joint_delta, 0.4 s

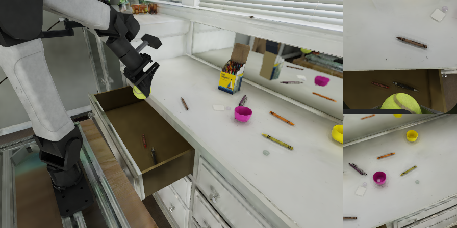R joints 34 88 65 -40 22 33, 300 151 82, 55 -8 -83, -9 -100 4, 59. Camera 30 -409 400, 48 68 -56, 82 -58 0

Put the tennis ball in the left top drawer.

R628632484596517623459
